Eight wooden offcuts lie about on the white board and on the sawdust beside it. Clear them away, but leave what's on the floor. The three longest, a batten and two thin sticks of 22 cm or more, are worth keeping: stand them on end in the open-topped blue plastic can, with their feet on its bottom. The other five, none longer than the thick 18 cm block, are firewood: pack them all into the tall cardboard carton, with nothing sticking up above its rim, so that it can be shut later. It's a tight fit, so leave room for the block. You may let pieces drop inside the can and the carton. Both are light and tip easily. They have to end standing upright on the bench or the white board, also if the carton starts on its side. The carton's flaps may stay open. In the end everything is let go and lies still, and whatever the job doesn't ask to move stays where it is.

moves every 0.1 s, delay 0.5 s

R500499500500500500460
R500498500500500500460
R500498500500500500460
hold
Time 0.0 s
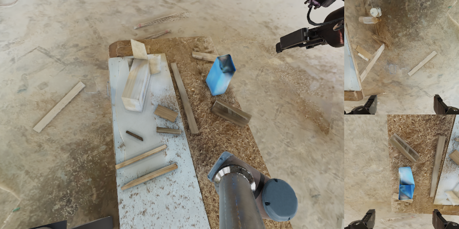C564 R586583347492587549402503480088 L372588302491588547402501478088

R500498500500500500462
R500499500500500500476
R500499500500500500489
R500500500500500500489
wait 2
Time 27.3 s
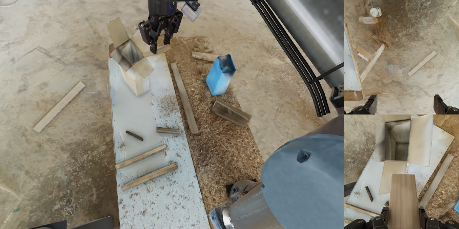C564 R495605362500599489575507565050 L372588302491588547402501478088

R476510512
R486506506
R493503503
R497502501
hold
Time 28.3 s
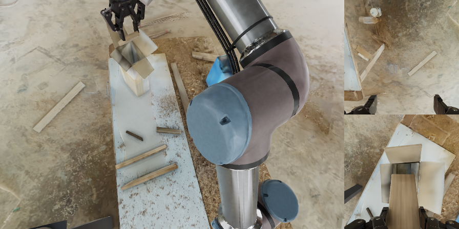C564 R471610377509599489578500563050 L372588302491588547402501478088

R497541511
R496570515
R496578516501500499490
R497564512
R499543507
R500526504
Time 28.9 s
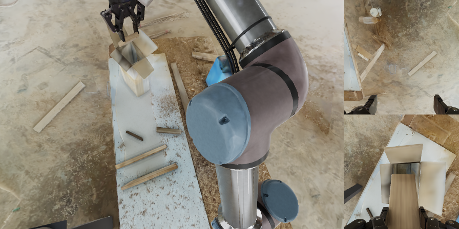C564 R471612378509599489578500563050 L372588302491588547402501478088

R500513502
R500507501
R500504501
R499502501
hold
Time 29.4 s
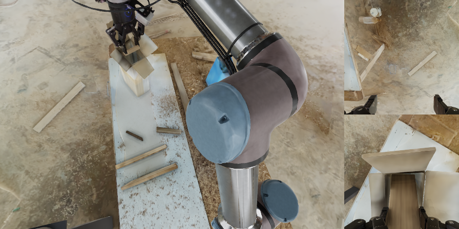C564 R470629381509599490577499563050 L372588302491588547402501478088

hold
hold
R500498500
hold
hold
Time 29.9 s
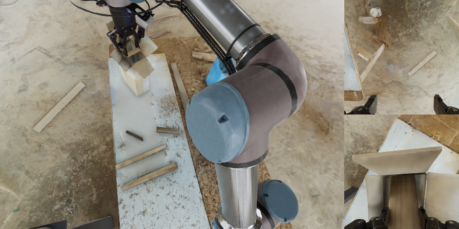C564 R470632382510599490577499563050 L372588302491588547402501478088

hold
R500499499500500501514
R500499499500500501514
R500499499500500501514
R500499500500500500514
R501499500500500500511
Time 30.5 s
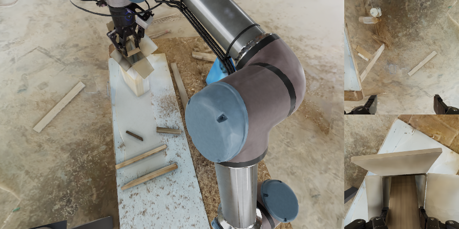C564 R470632382510599490578499563050 L372588302491588547402501478088

hold
hold
hold
hold
hold
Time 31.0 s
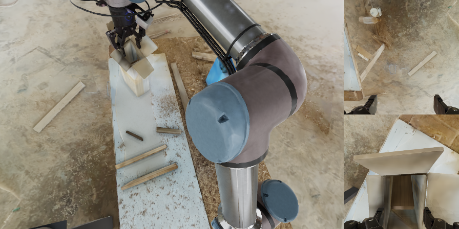C564 R470632381509599489577500563064 L372588302491588547402501478088

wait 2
R499488501
R498477502
R498459502
R497446502
R497436502499500500512
R498429502500500500512
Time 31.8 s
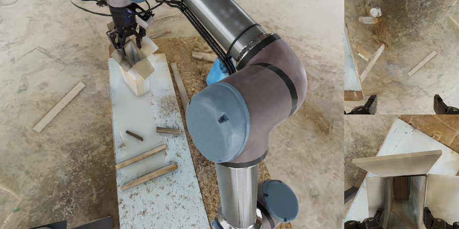C564 R470632381509599489577499563064 L372588302491588547402501478088

R498445501500500500512
R499463500500500500512
R499480499
R499492499
R499498500
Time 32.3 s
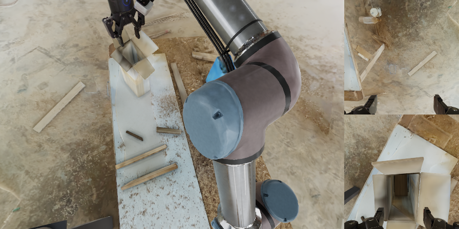C564 R469618382509599490577499563064 L372588302491588547402501478088

hold
R499502500
R499502500
hold
hold
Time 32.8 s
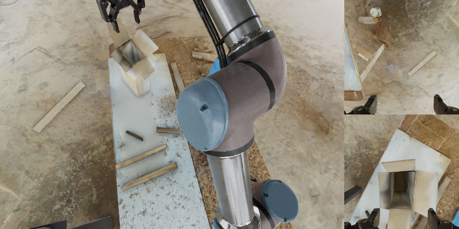C564 R469607382509599490577499563076 L372588302491588547402501478088

hold
hold
hold
R501500500
R503500500500503500500
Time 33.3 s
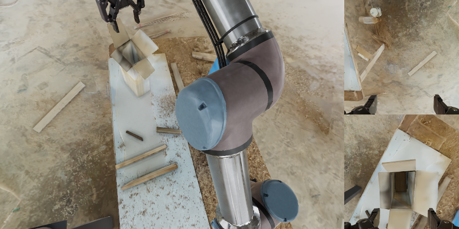C564 R469607382509599490577499563076 L372588302491588547402501478088

R506499499500507500500
R511498499500512500500
R516497498500518500500
R520497497499523500500
R525498495499528500500
R528499493499533500500
R532500491498538500500
R535501489498542500500
R538503487498545499500
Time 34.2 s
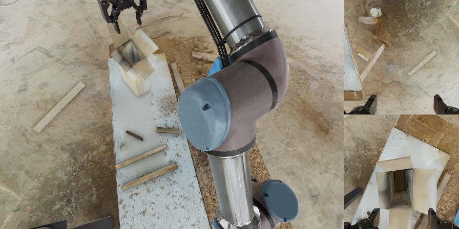C564 R471608382509599488583499556076 L372588302491588547402501478088

R540505484497548499500
R542507481496550498500
R543509477496552498500
R544512474495553498500
R544514471494555497500
